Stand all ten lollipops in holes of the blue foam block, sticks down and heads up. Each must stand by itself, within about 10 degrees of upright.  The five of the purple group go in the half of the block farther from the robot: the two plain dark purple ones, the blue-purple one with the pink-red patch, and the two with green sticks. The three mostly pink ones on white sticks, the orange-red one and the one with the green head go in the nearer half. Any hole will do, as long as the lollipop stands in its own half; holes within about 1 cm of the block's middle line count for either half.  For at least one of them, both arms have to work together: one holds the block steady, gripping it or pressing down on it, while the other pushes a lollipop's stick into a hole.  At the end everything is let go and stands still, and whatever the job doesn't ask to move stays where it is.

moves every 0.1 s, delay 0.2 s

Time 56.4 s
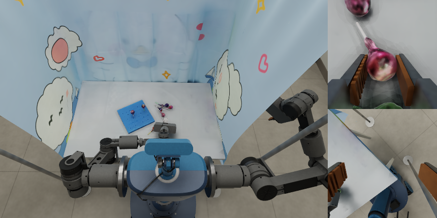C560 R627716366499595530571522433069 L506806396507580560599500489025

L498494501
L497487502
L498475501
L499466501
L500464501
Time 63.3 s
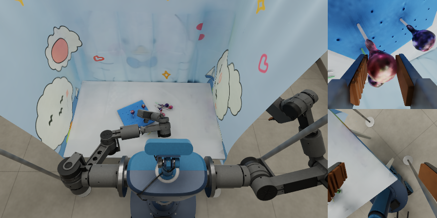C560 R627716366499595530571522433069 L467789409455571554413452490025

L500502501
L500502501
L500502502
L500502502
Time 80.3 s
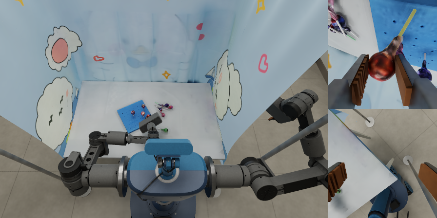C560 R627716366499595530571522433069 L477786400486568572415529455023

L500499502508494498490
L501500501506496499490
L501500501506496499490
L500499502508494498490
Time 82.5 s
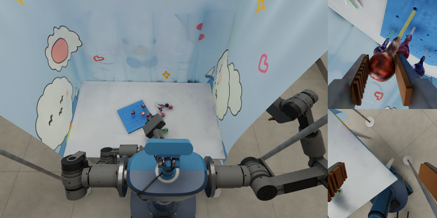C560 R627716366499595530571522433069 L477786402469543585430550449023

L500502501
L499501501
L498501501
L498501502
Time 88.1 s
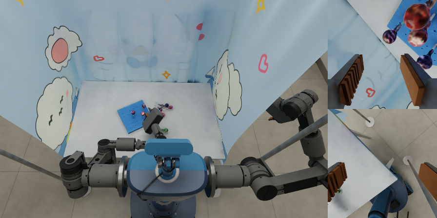C560 R627716366499595530571522433069 L475777405471546584452569446035

L500500500515477456500
L500500500516477456500
L500500500516476456500
L500500499515476456500
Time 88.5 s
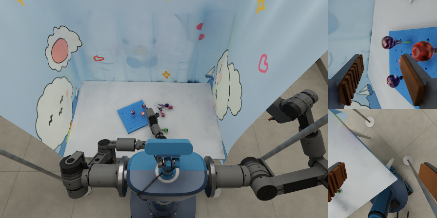C560 R627716366499595530571522433069 L475777405471546584528588462035

L500500500515476456500
L500500500516476457500
L500500500516477457500
L500500500516477456500
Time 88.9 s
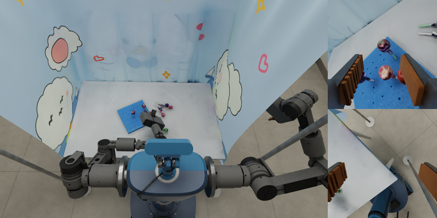C560 R627716366499595530571522433069 L475777405471546584587550503035

L500500500508487476500
L500500500501498496500
hold
hold
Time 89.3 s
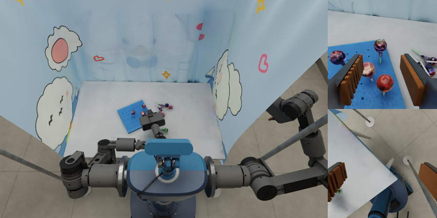C560 R627716366499595530571522433069 L475777405471546584595503532035

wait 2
L506504501501501498500
L520514505503504494500
L536524506506508490500
L547532502506511488500
L550533496505512489500
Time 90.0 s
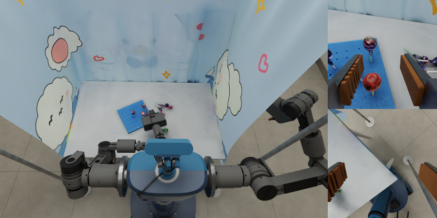C560 R627716366499595530571522433069 L481781406477544587596496527035

L543527491505512492500
L529519491503509495500
L511508496500503499500
L501501499
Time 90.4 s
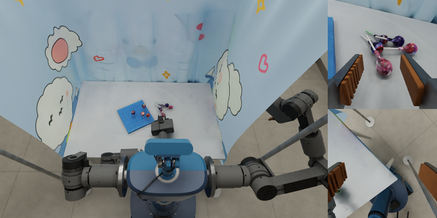C560 R627716366499595530571522433069 L500793405499539592598481510035

hold
hold
hold
hold
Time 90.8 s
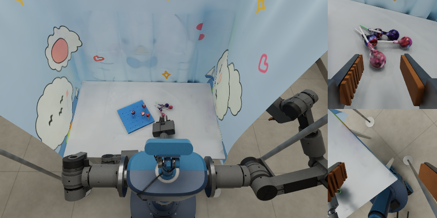C560 R627716366499595530571522433069 L502794404500540592598480508035

L500503505
L499506510
L499504507
L499505507
L499508509
L500505505
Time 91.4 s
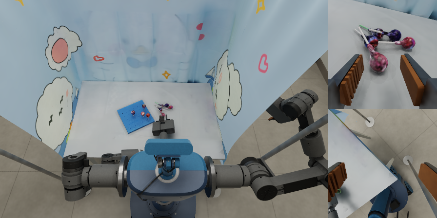C560 R627716366499595530571522433069 L501796407500540592598480508035

L500505505
L500508509
L500510510
L500506506
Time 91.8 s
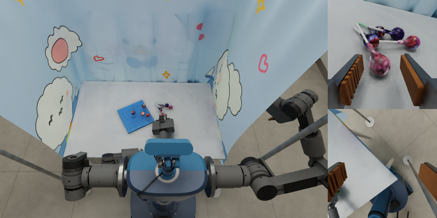C560 R627716366499595530571522433069 L501799410500540592598480508035

L500505503
L500507504
L500505505
L500502505
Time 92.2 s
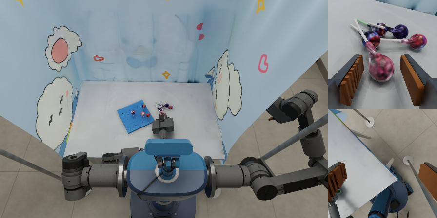C560 R627716366499595530571522433069 L501802413500539592598480508035

L501502503
L500503501
L500502499500500499475
L500501500500500499475
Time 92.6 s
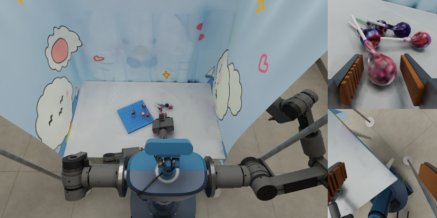C560 R627716366499595530571522433069 L501804414500540592598480508035

L500500500500500500486
L500500500500500500486
L500500500500500500486
L499496501
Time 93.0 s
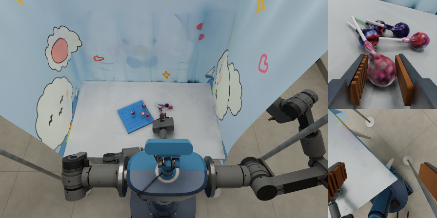C560 R627716366499595530571522433069 L501804414501539592598479508025

L498492502
L498482501
L500473500
L500469501
L500469501
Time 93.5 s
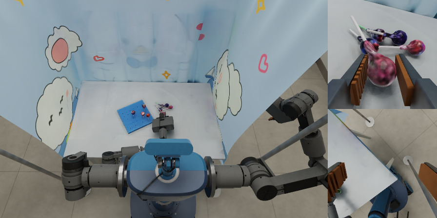C560 R627716366499595530571522433069 L501798414501540592597479508025

L500483500500509522490
L500496500500519544490
L500500500500520548490
L500500500500520547490
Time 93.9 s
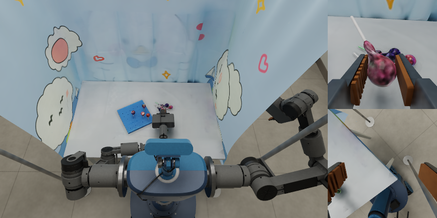C560 R627716366499595530571522433069 L501789415501539592600504498025

L500500500500521548490
L500500500500520547490
L500500500500520548490
L500500500500521548490
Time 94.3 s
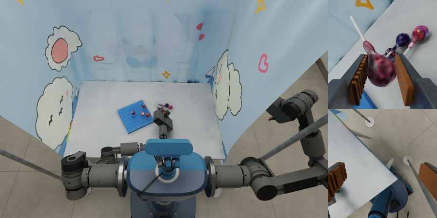C560 R627716366499595530571522433069 L501789415500539592564571470025

L500500500500521548490
L499500500500520548490
L500500500500520548490
L500500500500521548490
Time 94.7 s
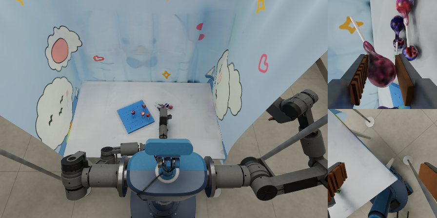C560 R627716366499595530571522433069 L501789415501539592486591461025

L500500500500521548490
L500500500500520548490
L500500500500511526490
L500500500500502504490
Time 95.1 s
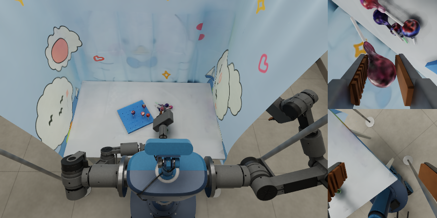C560 R627716366499595530571522433069 L501789415501539592417552478025

hold
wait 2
L497498500500499501490
L488494501498498504490
L478488500496497509490
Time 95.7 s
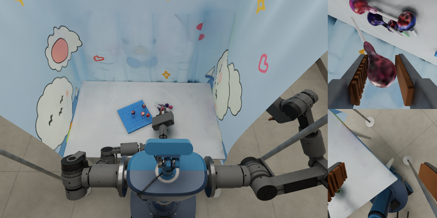C560 R627716366499595530571522433069 L500789414500539592410540483025

L468483498494497514490
L463480494492497517490
L460479489490498519490
L458478484489500521490
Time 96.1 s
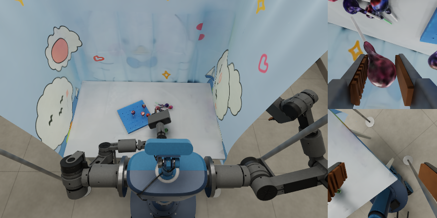C560 R627716366499595530571522433069 L490783413490545589405523477025

L458477480488501523490
L459478479488502523490
L464480480490502520490
L472484484493502515490
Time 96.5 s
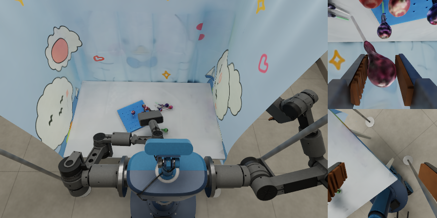C560 R627716366499595530571522433069 L472774406474554580404487477025

L484490490496501509490
L494496496498500504490
hold
hold
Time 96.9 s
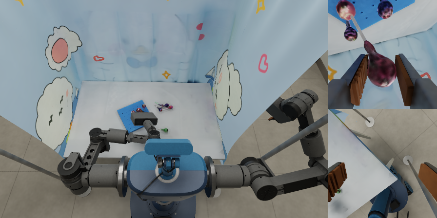C560 R627716366499595530571522433069 L462769400465555576408466481025

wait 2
L496511500499501502490
L487536497495501506490
L479554491492501510490
L482545489494501509490
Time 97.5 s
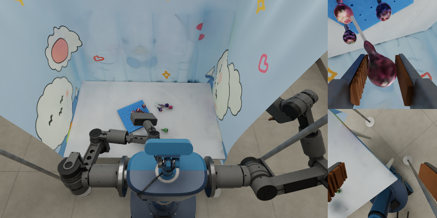C560 R627716366499595530571522433069 L461772400464555575409463483025

L492520493498500504490
L498504498
hold
hold
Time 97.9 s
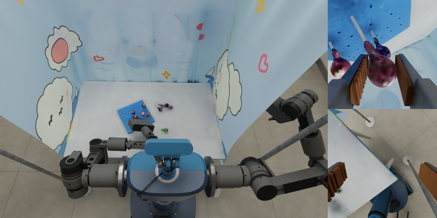C560 R627716366499595530571522433069 L455786397459556572413453487025

hold
L500500501
L500500502
L501500503
L501500503
hold
L500501501
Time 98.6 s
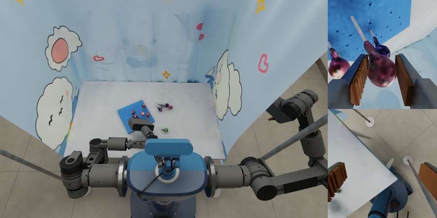C560 R627716366499595530571522433069 L455786398459556572413453486025

L499502501
L499502501
L499502501
L499502501
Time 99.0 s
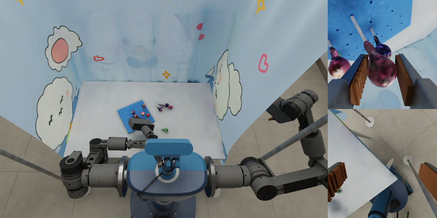C560 R627716366499595530571522433069 L455786398459556572413453486025

L499502501
L499502501
hold
hold
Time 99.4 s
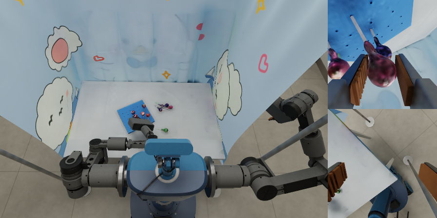C560 R627716366499595530571522433069 L455787399459556572413453486025

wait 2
L501500500
L502500499
hold
L501501501
L500502502
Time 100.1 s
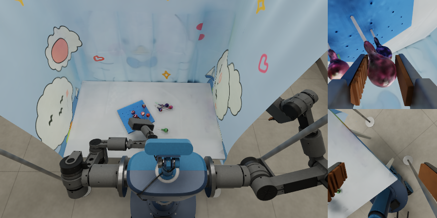C560 R627716366499595530571522433069 L455787399459556572413453486025

hold
L500501501
L500501502
L499502502
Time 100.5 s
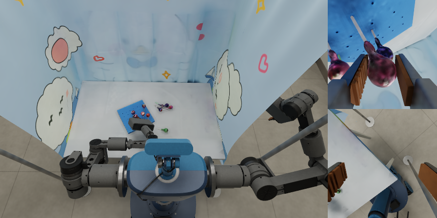C560 R627716366499595530571522433069 L455788399459556572413453486025

L499502501
L500502501
L500501502
L499501502
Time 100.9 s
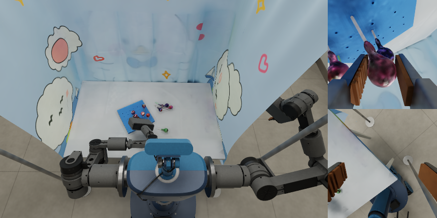C560 R627716366499595530571522433069 L455789400459556572413453486025

hold
L501501500
L501502500
L501502499
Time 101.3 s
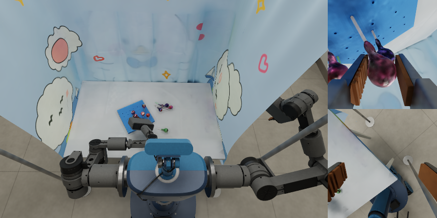C560 R627716366499595530571522433069 L454789400459556572413453486025

L502502499
L502502499
hold
hold
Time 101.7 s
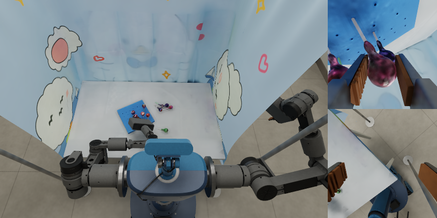C560 R627716366499595530571522433069 L455790400459556572413453486025

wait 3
L500502500
L500504501
L500505501
L500505500
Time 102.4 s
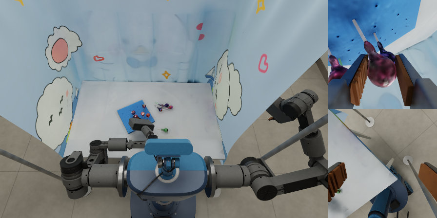C560 R627716366499595530571522433069 L455791400459556572413453486025

L500503499500500500514
L500500500500500500512
hold
hold
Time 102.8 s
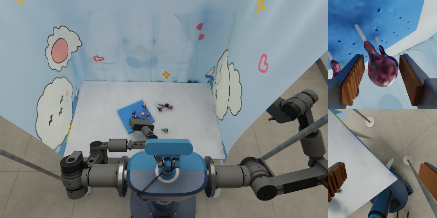C560 R627716366499595530571522433069 L455792400459556572413453486035

hold
hold
L499495500
L498490501
L499483501
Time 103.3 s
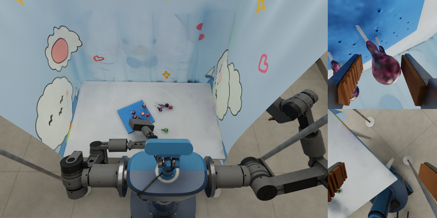C560 R627716366499595530571522433069 L455792400459556572413453487036

L500477500
L500480500
L500484501
L500492501
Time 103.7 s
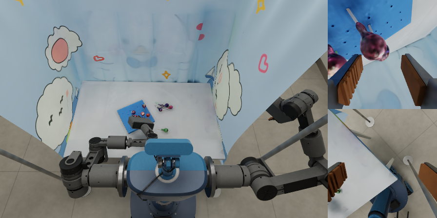C560 R627716366499595530571522433069 L455785400459556572413453487036

L500498500
hold
hold
L501499501
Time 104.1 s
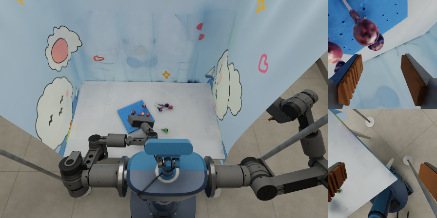C560 R627716366499595530571522433069 L455781400459556572413453487036

L503498505502501498500
L507496511504501496500
L511493517507502494500
L514490522509503492500
L517486526510504490500
L520482529512505489500
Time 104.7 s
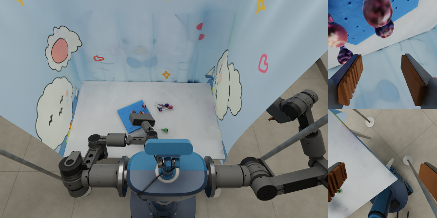C560 R627716366499595530571522433069 L459779406465553577409461486036

L524478531514506488500
L527473532515507487500
L529469532515508487500
L531464531515510487500
